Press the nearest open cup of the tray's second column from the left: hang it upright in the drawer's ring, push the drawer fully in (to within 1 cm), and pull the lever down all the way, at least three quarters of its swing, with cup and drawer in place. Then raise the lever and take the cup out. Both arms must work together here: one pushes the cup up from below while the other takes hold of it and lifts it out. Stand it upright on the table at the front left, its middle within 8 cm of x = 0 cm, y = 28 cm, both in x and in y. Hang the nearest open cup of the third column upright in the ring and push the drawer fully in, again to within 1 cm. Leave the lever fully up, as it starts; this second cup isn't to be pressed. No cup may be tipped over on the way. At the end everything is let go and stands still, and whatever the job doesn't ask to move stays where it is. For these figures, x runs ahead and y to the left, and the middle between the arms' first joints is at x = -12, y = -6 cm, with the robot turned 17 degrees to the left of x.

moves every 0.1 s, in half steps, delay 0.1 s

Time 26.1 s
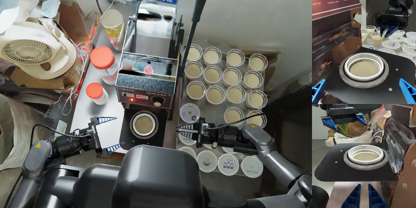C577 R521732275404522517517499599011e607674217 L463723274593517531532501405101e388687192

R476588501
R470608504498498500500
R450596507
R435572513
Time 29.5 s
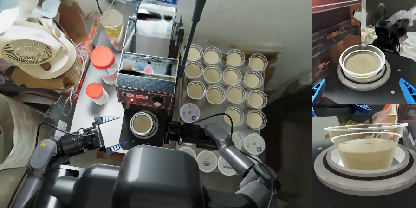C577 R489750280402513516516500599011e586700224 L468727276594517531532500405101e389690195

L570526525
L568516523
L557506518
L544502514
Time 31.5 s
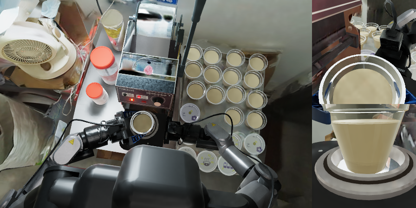C577 R488749280402513516516500599011e587699224 L488721282591526531533498406080e386693207

R541500492 L478436501504500501490e475468495
R548502493 L436466505502492500490e487462453
R543502492 L402486508500486500490
R561496489 L373504514498482502490
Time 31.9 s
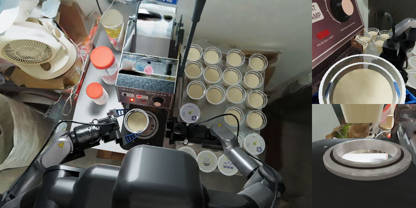C577 R495748280402513516516500599011e589697222 L480713282591525534535501406080e382687205

R585492484 L365506515500480500490
R595490487 L364526513498478500490
R593488487 L370542508498478500490
R574490492499500496500e520482481 L385568502498480500490
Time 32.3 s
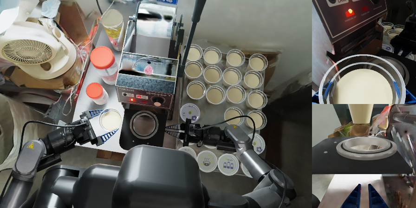C577 R511745277402512516516500599011e595692219 L455716284586526545546501411080e385682191

R556492496499498494500e514484486 L401586500500480500490
R557486500501492480520 L419602495500478498490e549548487
R569484502501486464520 L431608496500478498490e550554497
R580470509503480451535 L451616497500486498490
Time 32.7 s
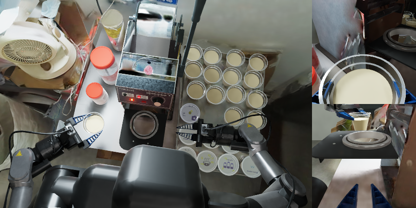C577 R524743276403523512512499599023e600685218 L435735283578526556558501419080e393688187

R586466510502476445525 L465618499500492498490
R589464516504474445537 L486600502
R587466518504474445525 L496582503
R583474517503476447535 L503552504
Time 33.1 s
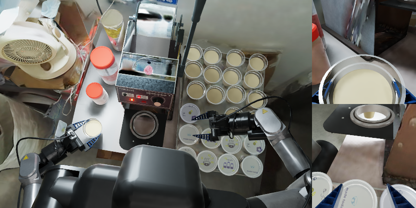C577 R542738278418557497495498600068e608665223 L429757282575526560563501422080e399698193

R579480517503478449523 L503534504
R575488518510476454516 L501524504
R573492520515472460506 L500522502
R580504521518468457500 L500512502
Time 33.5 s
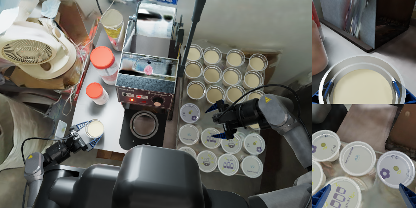C577 R558735281444582489478498597099e609654228 L429765283575526561563500422080e400702198

R584512523520464453500 L502502502
R584518523522462453500
R582524523522464455500
R569524519517470461500
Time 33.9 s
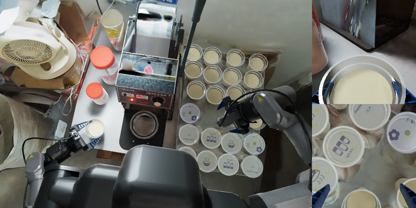C577 R576738286477597492453496588100e608651231 L429765283576525560562500422080e400703199

R559520516514474468500
R540514511509480479500 Le490494501
R525510505506488487500 Le488492502
R512504502503494494500
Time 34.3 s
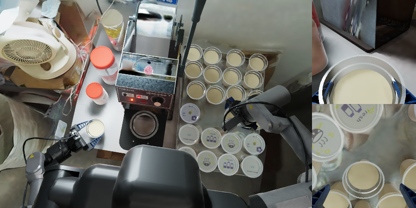C577 R587742289498600499439499579100e608650231 L429765283575525561563500422080e400702199

R504502499
hold
hold
hold
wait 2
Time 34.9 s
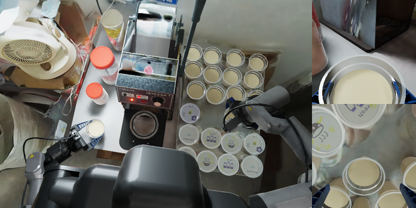C577 R588742289500600500438499578100e608650231 L429765283575525561563500422080e399702199

hold
hold
R502524500 L500502500498500500522
R504546501 L500502500498500500522
R501562496 L500498502500500500516
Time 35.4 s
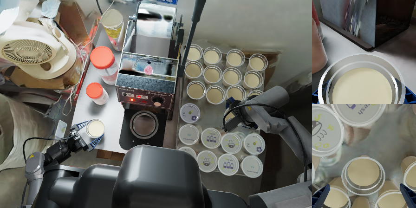C577 R588746290500600501437499578100e608652231 L429766283575526560563500422099e399701199

R501566496 L501496504
R499558494 L480484487
R499548494 L459472469
R500536498 L451440466
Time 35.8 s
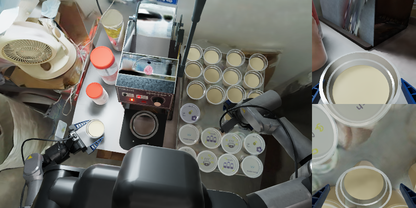C577 R589757290500600501437500578100e607657233 L425764279575527560562500422101e397698196

R500530498 L458412472
R511518507 L473396484
R522512513 L486394490
R523504517 L495418497
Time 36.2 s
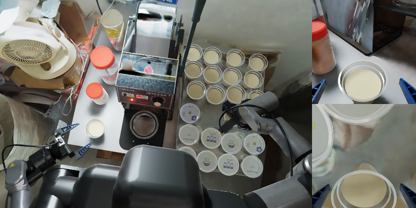C577 R590761291500600500437500577100e606660234 L419748275575526560563499422101e393690189

R517502518 L495444497
R508498513502502500493 L498472500e489478493
R503498506500502500493 L501488504e490488499
R498498502500500500486 L504496501
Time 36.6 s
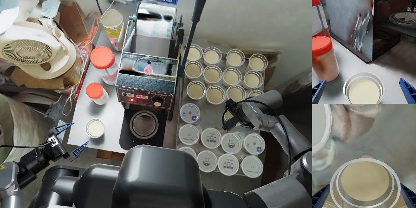C577 R593761293500600500438500578098e605661235 L418739274575527560563500422101e392684184

R498498502500500500486 L503494504
R498498502500500500493 L503494504
R498498502502500502493 L503496504
R500500502502500502493 L503496504
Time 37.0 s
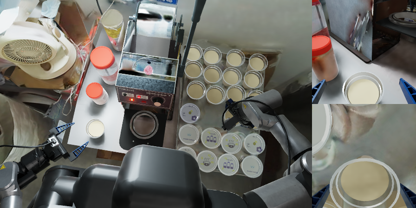C577 R593761293500600500437500578097e605661235 L418739274575527560563500422101e391683184

L503496504
L501496504
L501496504
L502496502
L502496502
L502496502
L502496502
L503496504
L503496504
L502496502
L502496502
L500496502
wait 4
R500472500 L520498485502506498493
R500446500 L540498468503512495493
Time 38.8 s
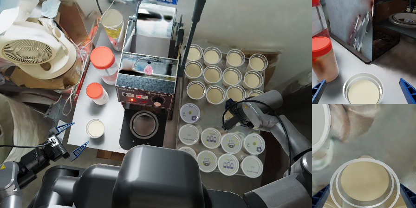C577 R593761293500600500437500578097e606660235 L419738274576526560562500422100e391683184

R499410504 L571500444503520494486
R497386506 L591500427503526494486
R490372503 L602500417503530492486
R482368499 L602500417503530492486
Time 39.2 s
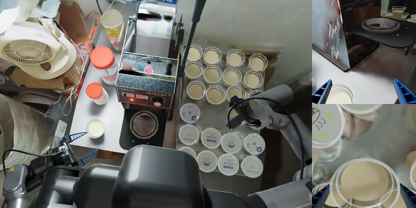C577 R593743292499600499438500578097e608652232 L434738263585521548549500413082e394683181

R445390483502490498490 L599506432503526492486
R417410471502480498490 L597510444503524494486e502502500
R391442457500474500490 L592524477501514496486e501514510
R386462453502476500490 L583536503500506498487
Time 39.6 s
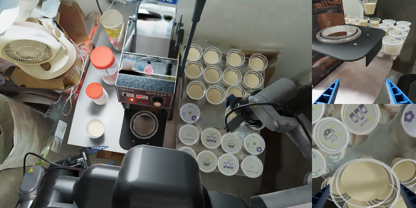C577 R578722286500600500431500572097e608643231 L455741250593516532533500406059e397685180

R378474448500474500490 L569530515502502498491
R376476449500474500490e482486543 L555520517
R376476453502474500490e472484558 L545514516
R379476454502472500490 L542510514
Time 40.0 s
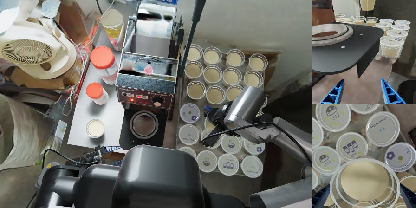C577 R553717276500600500421500561097e604641239 L467746253594515532532500405050e400690182

R374480465502470500490 L542506514500500500494
R369484474502472500490 L542506514500500500494
R366488495500472500490e399492613 L540504513500500500493
R368492510500472498490e383484605 L536504511
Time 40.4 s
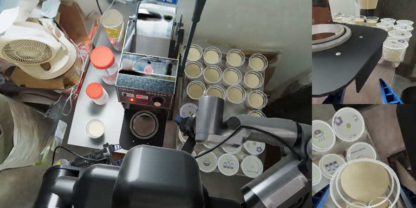C577 R527714270499600499411500545097e591642256 L475747255593516532532500405043e402693183

R384496524502478498490 L521500507
R398498524502480498490 L508500503
R430500520502486498490
R453500513502490500490e452466517
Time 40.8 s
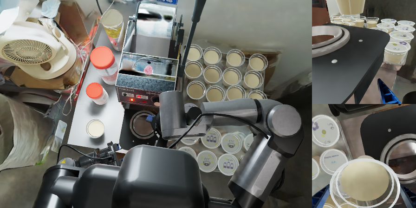C577 R507713275499600500406499533097e574640270 L477747256594515532532500405041e403694184

R480500505e478466505
R497498505
hold
hold
